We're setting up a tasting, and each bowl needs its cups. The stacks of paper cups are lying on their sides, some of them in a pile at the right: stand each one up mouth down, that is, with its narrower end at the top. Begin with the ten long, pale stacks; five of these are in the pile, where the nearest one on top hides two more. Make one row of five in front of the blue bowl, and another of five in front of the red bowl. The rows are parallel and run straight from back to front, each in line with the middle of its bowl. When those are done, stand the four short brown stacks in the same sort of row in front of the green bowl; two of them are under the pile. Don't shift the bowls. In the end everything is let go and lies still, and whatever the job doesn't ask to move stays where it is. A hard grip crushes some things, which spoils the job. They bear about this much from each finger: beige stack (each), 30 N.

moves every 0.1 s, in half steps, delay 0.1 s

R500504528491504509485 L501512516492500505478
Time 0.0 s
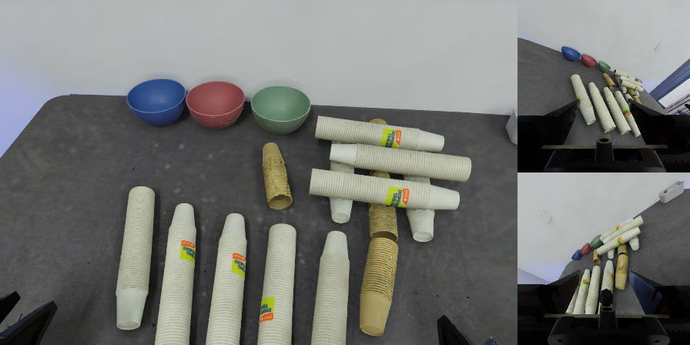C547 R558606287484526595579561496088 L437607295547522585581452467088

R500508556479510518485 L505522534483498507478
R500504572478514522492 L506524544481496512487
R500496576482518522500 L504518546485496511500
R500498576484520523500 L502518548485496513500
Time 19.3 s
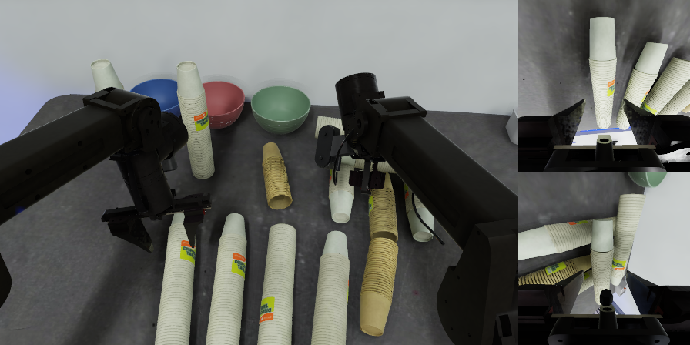C547 R559627380536574557513435575076 L465638331515596477599486507067

hold
R488504499498502500491
R476508500498504500491
R485526513500504500494 L502524496
R500542526 L505550492
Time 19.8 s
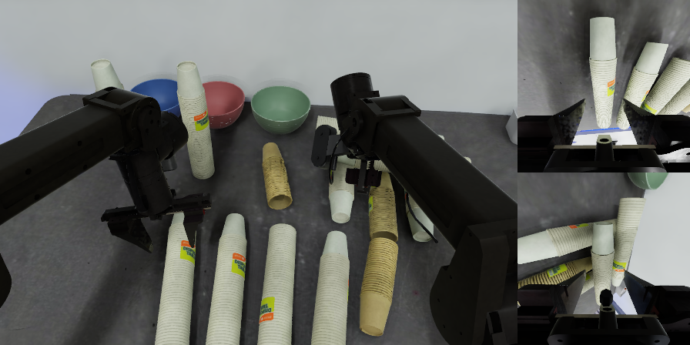C547 R556629381536574556514436576067 L465639331515596477599486507067

R517544535 L509562493
R519540537 L512558497
R514528529 L510544501
R503522518 L508534501
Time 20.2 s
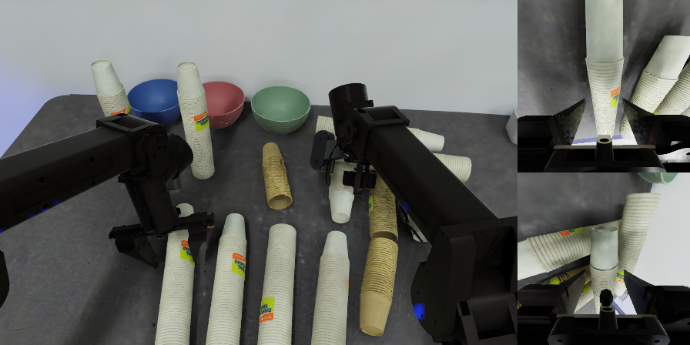C547 R560638388537574556515435575067 L466649329515596477599486506067

R501514510498500498491 L506524500500498500491
R500508506498500498491 L504520498500498502491
R502506500498500498482 L504512498500500502482
R504502498500500500482 L502508500498500500482
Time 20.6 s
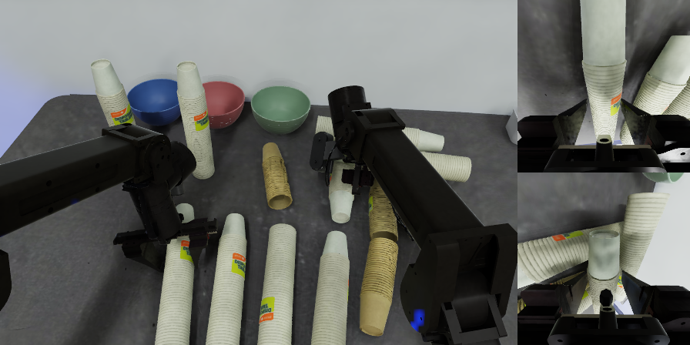C547 R559640389537574556515436576053 L466651329515596478599486506054

R502500500500500500482 L500506500498498500482
R502498500500502500485 L500506500498498500483
R502480494500502500487 L500490498498498500484
R503464490500502500491 L500472498500498500491
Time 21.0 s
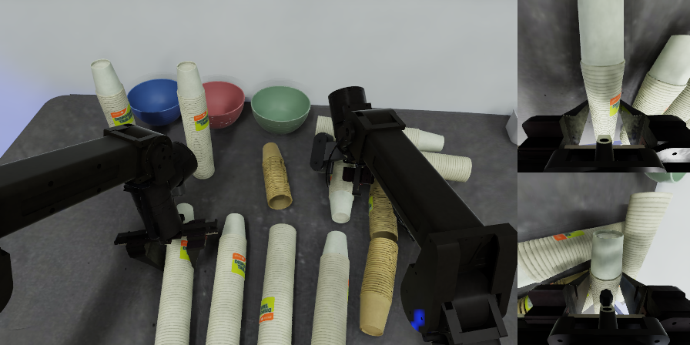C547 R559640389537575555515437576047 L466651329514596477599487506049

R502436480502502500491 L500442498498500500491
R502410478504500500491 L500418498500500500491
R501428488 L500440494
R500468494 L497476490
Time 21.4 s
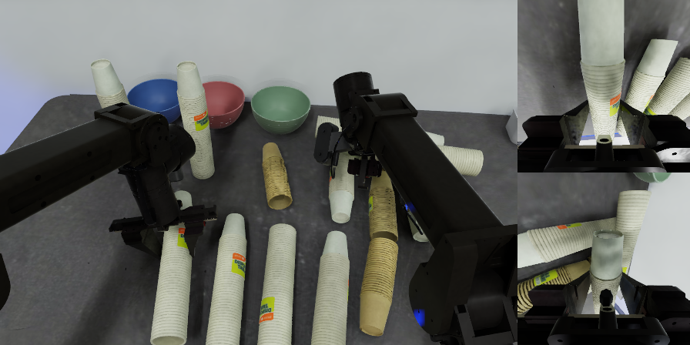C547 R560628386536574556515436575047 L467640330515597479599486507049

R498496496 L500496494
R498498498
R496490502
R496490500
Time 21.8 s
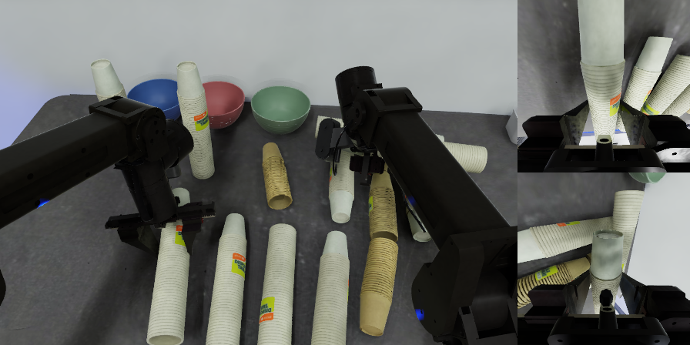C547 R560628385536575555515437576047 L466640329514596478599487507049

R498494500
hold
R502492502
R502492502
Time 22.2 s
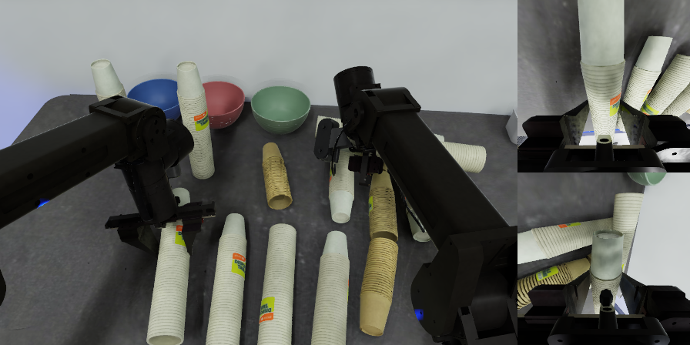C547 R559628385537575555515437576047 L466640329514596478599487507049

R502494502
R502498500
hold
hold
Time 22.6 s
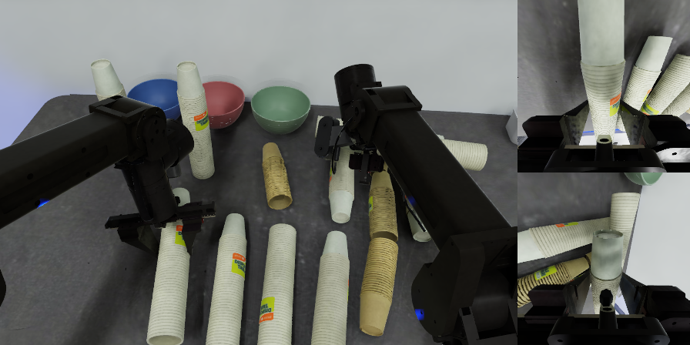C547 R560628385537575556515436576047 L466640329514596478599487507049

hold
hold
R495518490492502499490 L495488508504502498490
R492538477484502499490 L489474515510504497490
R478534470484502501490 L484472523516506495490
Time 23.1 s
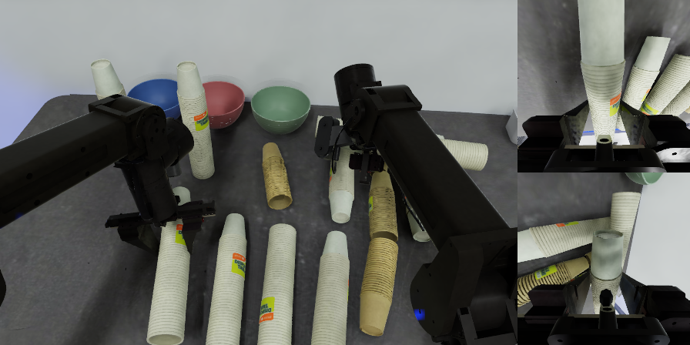C547 R559628384538575554515438577047 L466638330515597479599486506049

R462518471488504505490 L480474528520506496490
R450486478501504510490 L475476536526508496490
R446472480507506511490 L471478542530510496490
R447458486515508517490 L472476548534512493490
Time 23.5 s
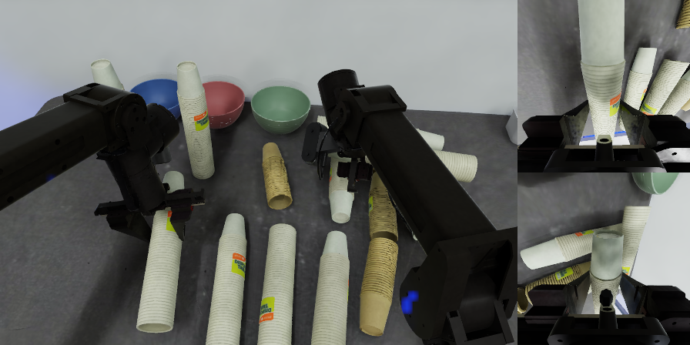C547 R551628380535578551519440578047 L462634335518598490598482500049

R445448488520508519490 L470476555536514493490
R449452492518506519490 L472478550532512495490
R449456494518506519490 L476478548530512496490
R449462492516506521490 L476478548530512496490
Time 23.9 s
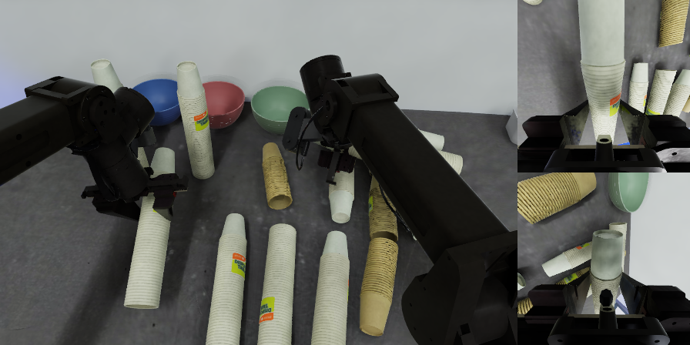C547 R542618378530575559528434570047 L457630343521597506597479490049

R443460494516506525490 L476476552534512493490
R437458495518504527490 L476474554533514491490
R433460495516504529490 L478472556535514491490
R432460497517504531490 L480472556535514491490
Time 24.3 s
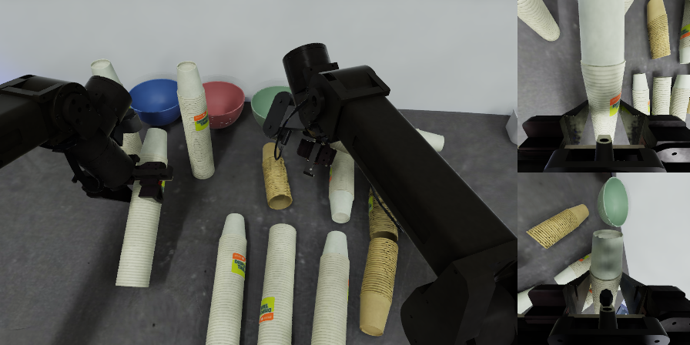C547 R531610377522572566539431561047 L452627351526594521595478480049

R430464500515502533490 L482472554535514491490
R430468500515502533490 L484470553535516491490
R428468500515502533490 L484470549535516491490
R426470498515502533490 L484468547537514491490
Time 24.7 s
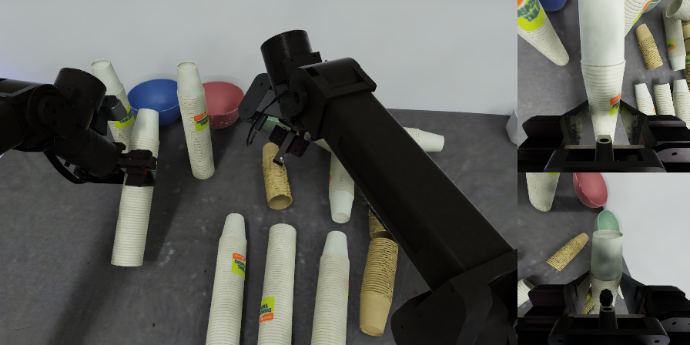C547 R519604377510568573553434554047 L448624359533588535592477469049

R423468496515502531490 L484468545538512493490
R423470496514502529490 L485466543540512493490
R425472496514502529490 L485466539540512493490
R425480496514502529490 L485464537540512493490
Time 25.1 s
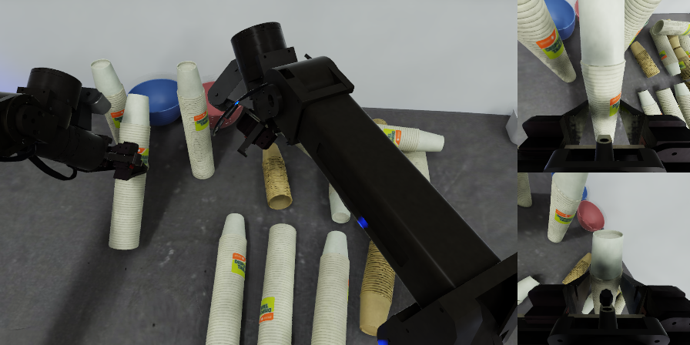C547 R505597376500561579564439547047 L444622364539578548589480459049

R427484494514502529490 L483464535540510495490
R429482494514504529490 L485464535542510495490
R431478495517506531490 L483464533542508495490
R434484497517506533490 L482464531542508495490
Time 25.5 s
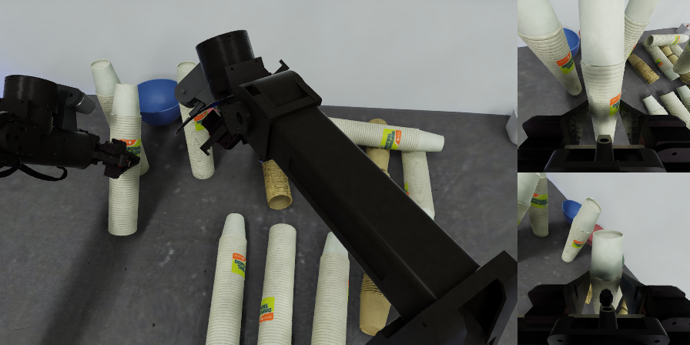C547 R492595374492554584574447541047 L441619369544567560587486452049

R436496501515506535490 L480466530544506494490
R436498503513506539490 L478468530544504494490
R442502507513506543490 L478470532544502494490
R444514508511504543490 L477470534544500494490
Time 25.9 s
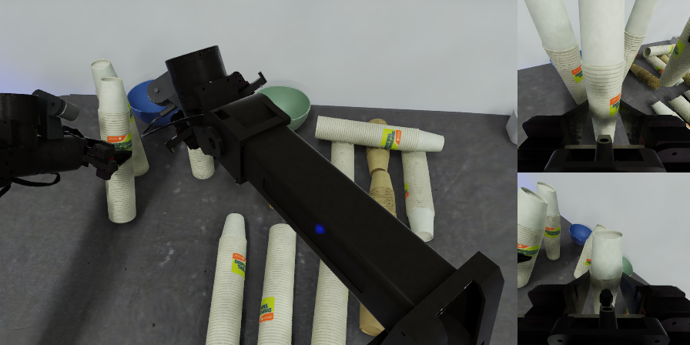C547 R481595374485544589586461534047 L436618373547552571586493449049

R449524510509502543490 L478476532540498493490
R449520510511502543490 L478486528537498491490
R453526510509500541490 L482494524531498489490
R458530507505498538490 L484494521527498492490
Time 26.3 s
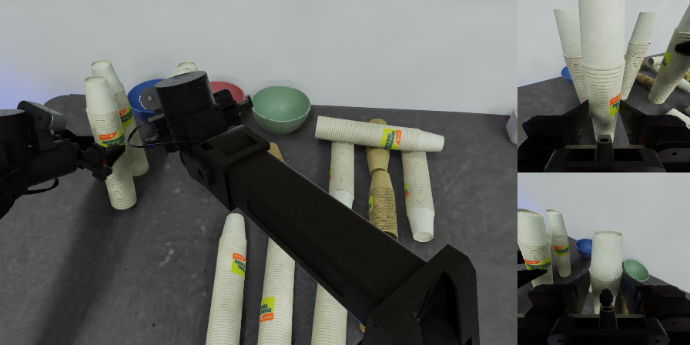C547 R473600376478534591594481530047 L432620377548536580586497450049

R474518504504498526490 L491486515520498494490
R482518503503498518490 L495488508516500497490
R484520503503498514490 L496494506514500497490
R482524503501498512490 L496500506512500497490
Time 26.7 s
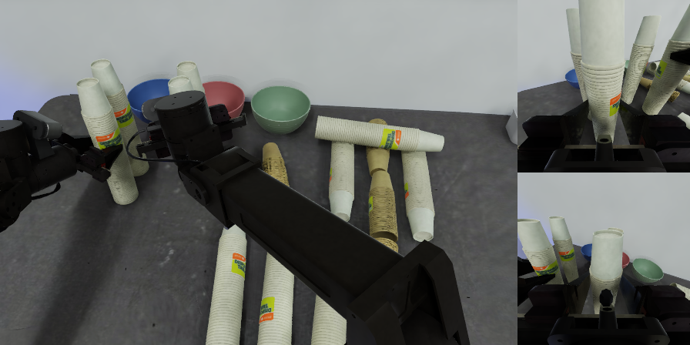C547 R470603377474529592595492529047 L431620379548529583586498450049

R484524503501496510490 L496502506508498499490
R484522501501496510490 L494504504506498500490
R486518501501496510490 L494508504
R486520501501498510490 L492512503504498500490
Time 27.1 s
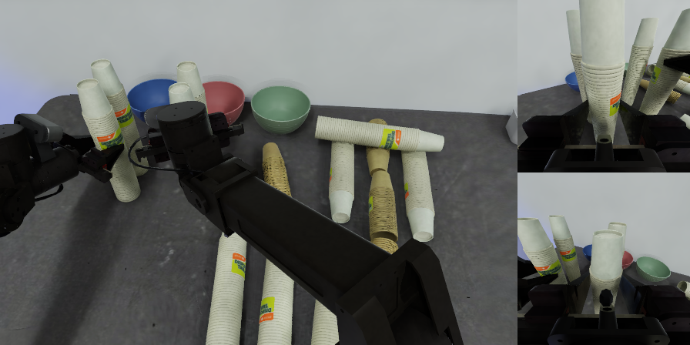C547 R469606377473527592596497529047 L431620379549525583586499449049

R486522501501498510490 L492516503
R488518501500498506490 L492514501
R490514499 L494514500
R492514499 L494514498
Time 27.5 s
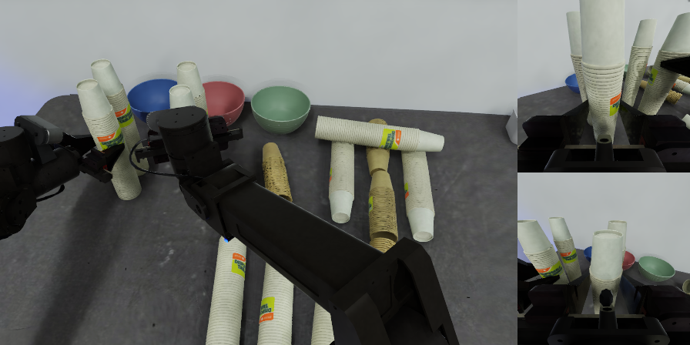C547 R468607378472525593596500529047 L431620380550523584586500449049

R492514499 L494514498
R492514497 L494514498
R492514497 L494514498
R492514499 L494512498
R494514498 L494512500
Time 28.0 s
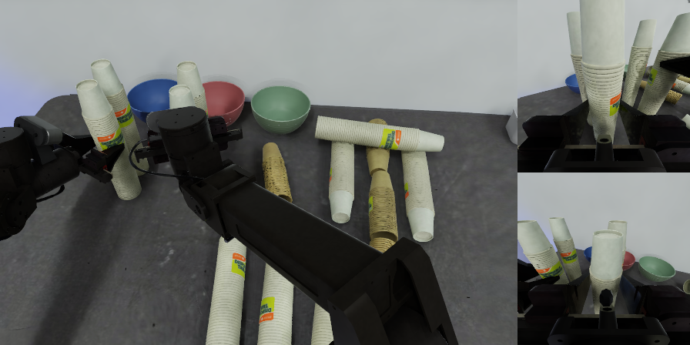C547 R468607378472524593596500529047 L431620380550523584586500449049

R496512496 L494512500
R496512496 L496512500
R496512496 L496512500
R496510496 L494512500
R496510496 L494512500
R498510498 L496512498
R498510498 L496510498
R496508498 L496510500
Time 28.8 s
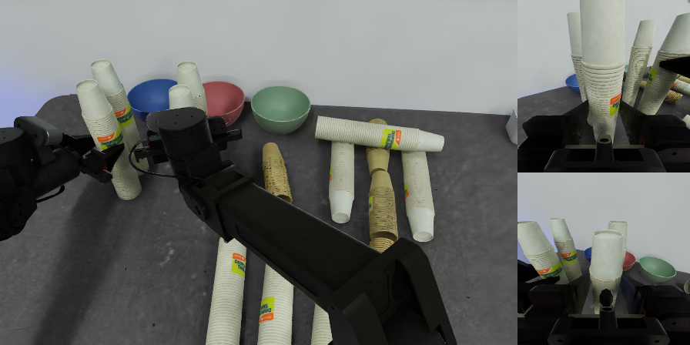C547 R468607378472524593596500529047 L431620380550522584586500449049

R498508498 L494510500
R498508498 L494510500
R498506498 L496510500
R496506498 L496510500
R498506498 L496508500
R498506498498498500530 L496508500498496500528
R498506498498498500530 L496510500498496500528
R506496504502502498520 L498500500500500500519
R515462513510508503500 L506468504510504499500
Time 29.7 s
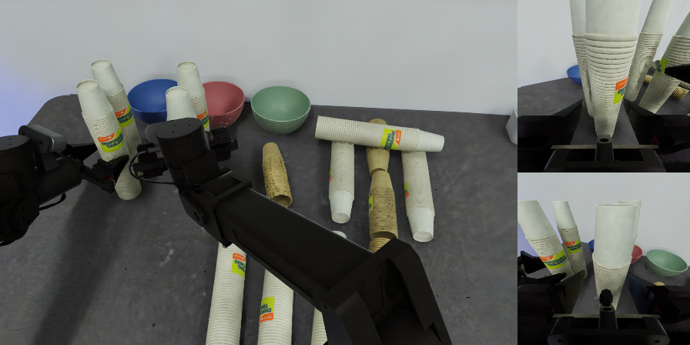C547 R465615376468531589594501534076 L430627379546529584588498452075

R517456513512508505500 L506468504512504499500
R513464509510506503500 L506478502508504499500
R506480506506502502500 L504490500
R514496477496504502500 L494492480498500500500
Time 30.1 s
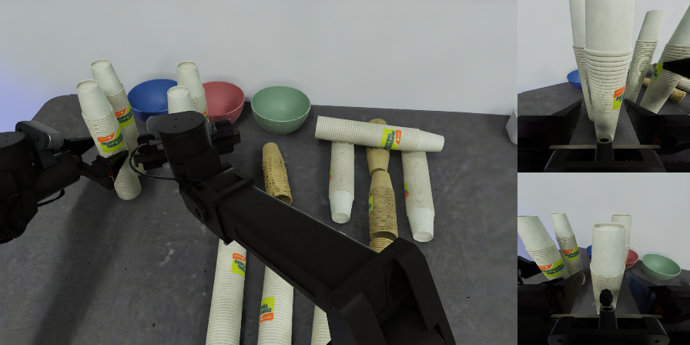C547 R467609377470526592595501531076 L430623380548525584587499451075

R524498452490506505500 L487494459494496500500
R538496445485510511500 L492502446484492503500
R542498448481514518500 L502512444476490504500
R555512463476520522500 L514520445468488507500
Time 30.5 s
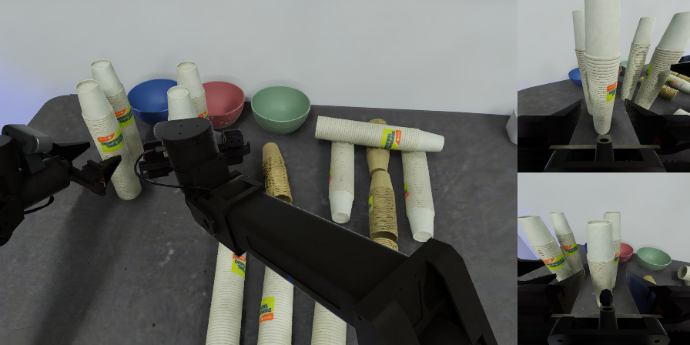C547 R474609368474532591597508525076 L429621371544531584589497454075

R566522473472524522500 L522526446464488507500
R575524488472528524500 L528530450462488507500
R578522500474530524500 L530532451460488507500
R575520510478528526491 L537528455462492505491
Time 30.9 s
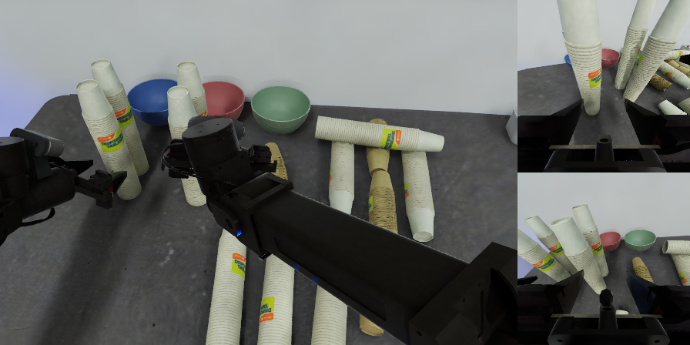C547 R487611366483543589597525506076 L435624362538550578592493461075

R574520516480528526491 L541522459464492505491
R570518522482526526494 L545520462464494505494
R566516525482524524500 L547518464464494505500
R564514527486524525500 L546516468466494507500
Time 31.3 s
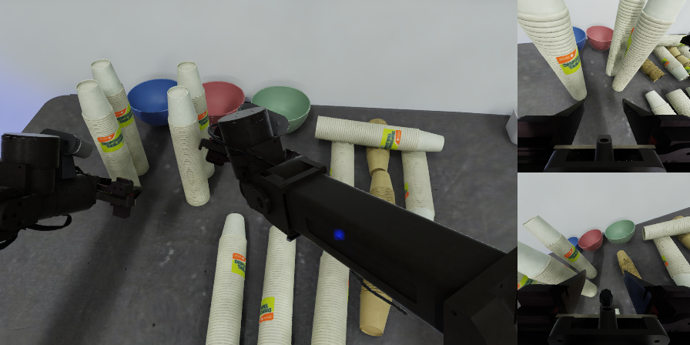C547 R501613370491551586591539486067 L444626355534566566593488464067

R565520529486524525500 L548520468466496507500
R563524529486524525500 L548520468466496507500
R563522529488524523500 L546518468466494507500
R562522527490524525500 L544518468467494509500
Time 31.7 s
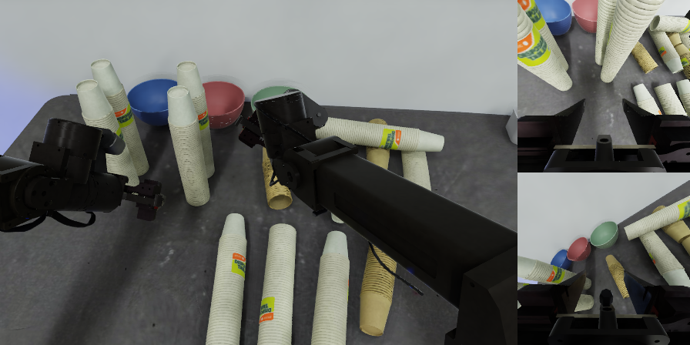C547 R514615376497555583580551469067 L455628350531579553593484468067

R564524527490524525500 L542518469467494511500
R562524527492524527500 L539520467469494511500
R560522525494522527500 L537518467469494513500
R556522522494522527500 L534518469469494513500
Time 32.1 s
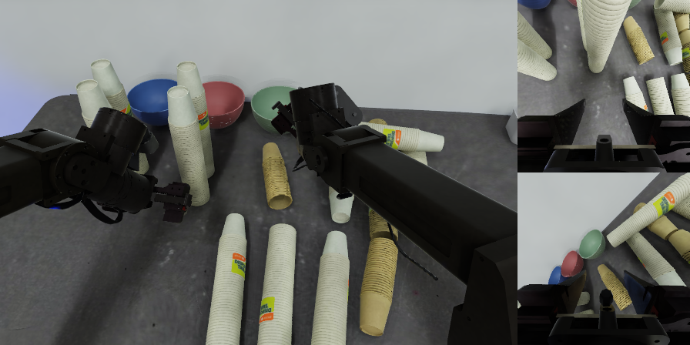C547 R527618382501558581565561455067 L464630345526589537595484472067

R556522522494522527500 L531518467471492512500
R554522520496522528500 L530518468471492512500
R552522520496522528500 L530516470471492512500
R550520520498522530500 L528516470471494512500
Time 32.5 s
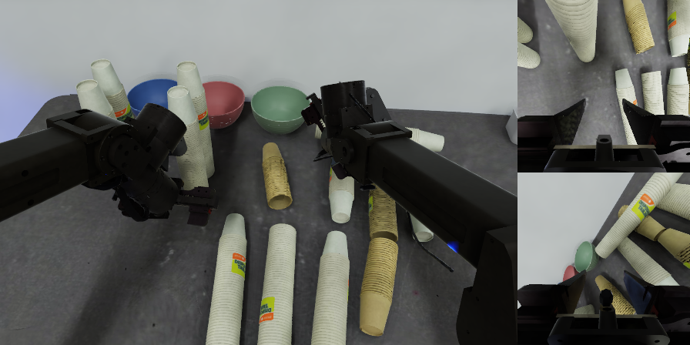C547 R538621386503560580546570446067 L472631341520595523596485477067

R548518518500522530500 L526516470471492510500
R547516516500522530500 L526514468469492509500
R545516516501522532500 L526512468468492507500
R543514517501522532500 L524510468468492505500
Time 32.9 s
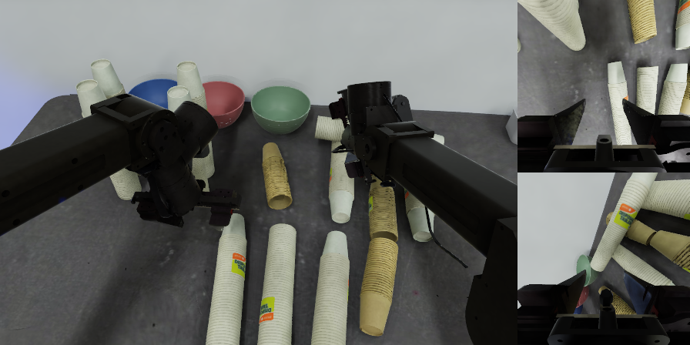C547 R548623389504560580524577441067 L479633338516598507598485483067

R541514515500522530500 L524510468468492503500
R535514515502520528500 L520512468470492500500
R529514514502518526500 L516512469474492500500
R519512511499512518500 L510510475480494502500
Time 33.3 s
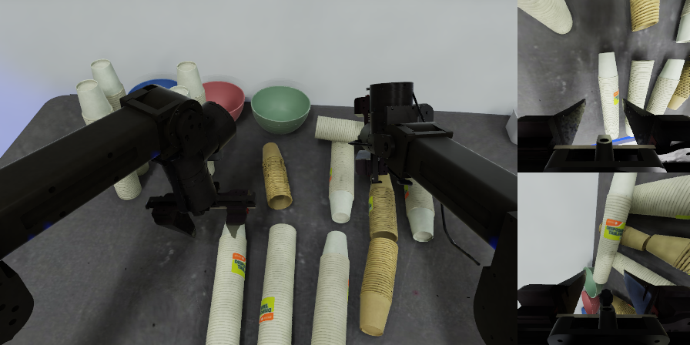C547 R556625392504559580502580440067 L484634334518598493598482490067

R513512509499508514500 L507512481484494503500
R511514509499506510500 L505516486488496503500
R511518509499506508500 L503516486488496503500
R511516509499504508500 L503516488490498503500
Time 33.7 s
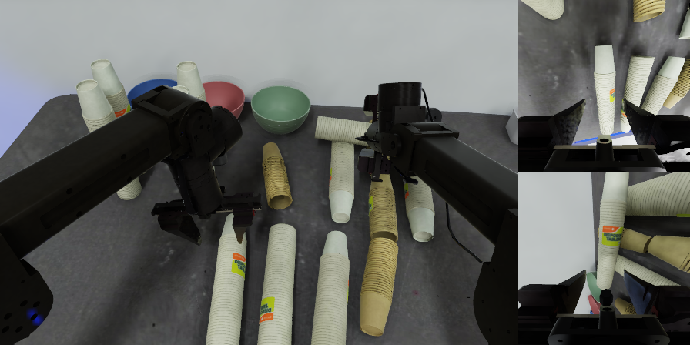C547 R558626394504559581494581441067 L486635332519597487598480494067

R509514509499504508500 L503516486490498503500
R509514509499504508500 L503516486490498503500
R507516507498504506500 L501514488490498501500
R504514502 L499510490492498503500
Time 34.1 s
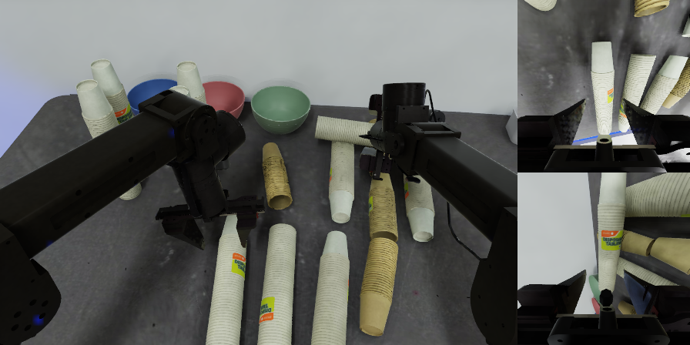C547 R560627396504559581488581442067 L487637331520597484598479496067

R500512500 L495506492494498502500
R500508498 L493506493
R500508498 L493506493
R500508500 L493506493
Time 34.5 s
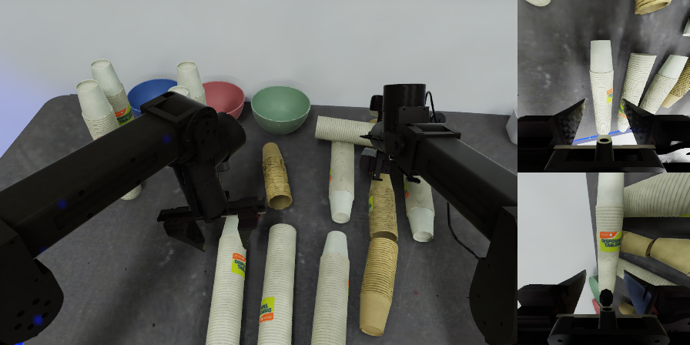C547 R560628396504559581488580442067 L487637331520596483598479496067

R500508500 L496504496
R500508498 L496504496
R500506498 L498502498
R500504498
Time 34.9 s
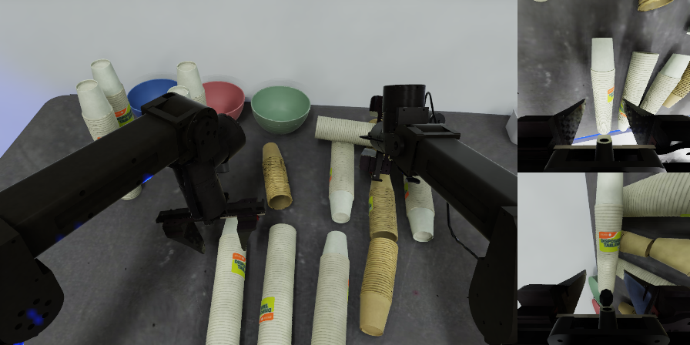C547 R560628396503559581488580442067 L487638330519596482598480497067

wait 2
R503520514 L504524496
R504538528 L509548489
R507546536498498500500 L513558491
R505538538 L518548497
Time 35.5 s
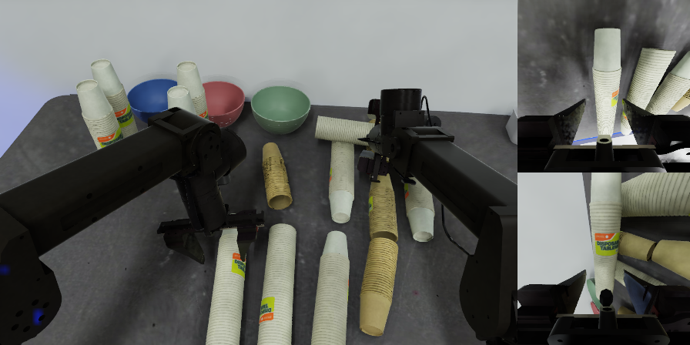C547 R561635400503560580487580441067 L487646327518596479598482497067

R505520532 L514532503506500498500
R502514524 L512524503
R501508514500498498491 L508514503504500500491
R501506508500498498491 L506510502502500500491
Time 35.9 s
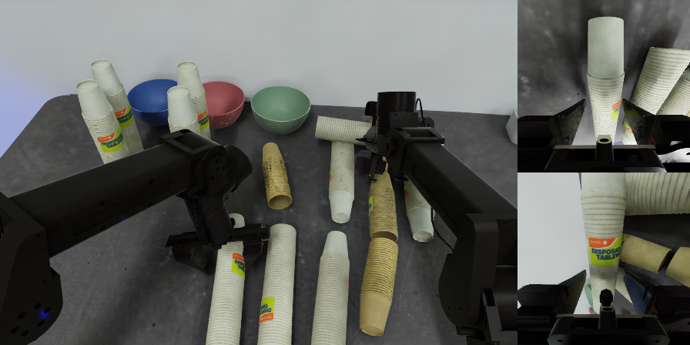C547 R562638405503560580487580441063 L489651327518596481598481497063

R500502504500500498482 L502506500502500500482
R500502502500500498482 L502504500502500500482
R500504500500500498482 L500500500502500500482
R500506498500500498484 L500500502502500500484
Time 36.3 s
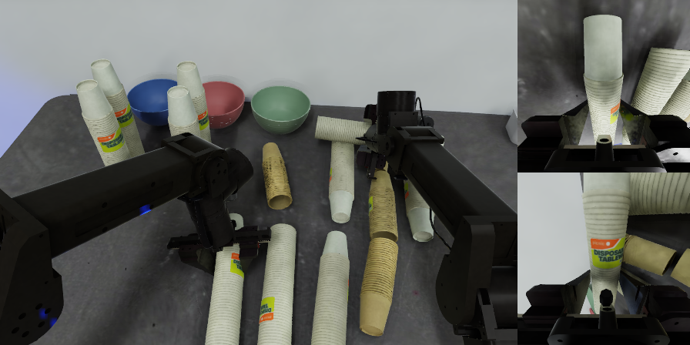C547 R562638406503559581487580442050 L489652327519596482598480497050

R498488494500500498491 L502482500502500500485
R497470490498500498491 L500464500502500500491
R497442482498500498491 L502434500500502500491
R494412480 L502414496500502498491
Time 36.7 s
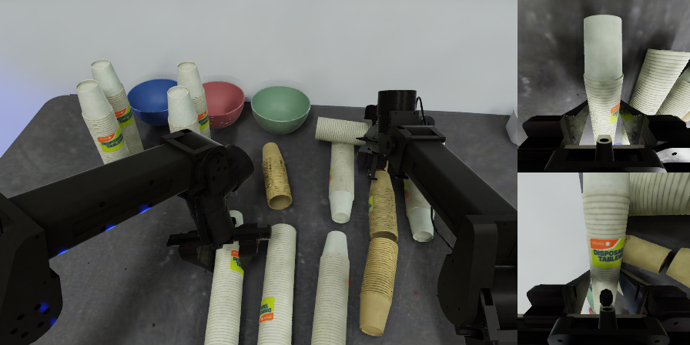C547 R562636404502562578488578439049 L489647328518597483598481497049

R495422492506500500490 L500444494
R498454500506500500490 L497480490
R498486502 L500494494
R498492500 L502494496
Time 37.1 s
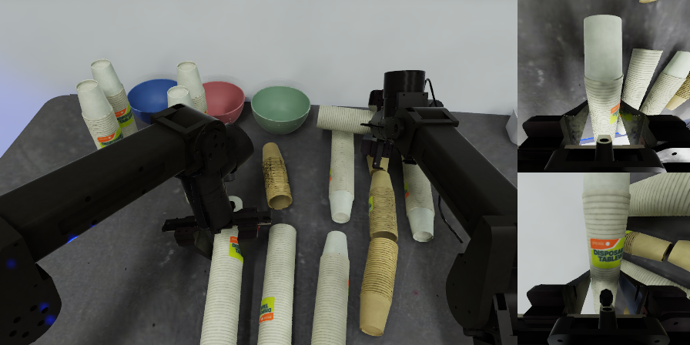C547 R561628402502561579488579439049 L489640328518597483598481497049

R498488504 L502496498
R498486504 L502496498
R498488504 L502496498
R498490504 L502496498
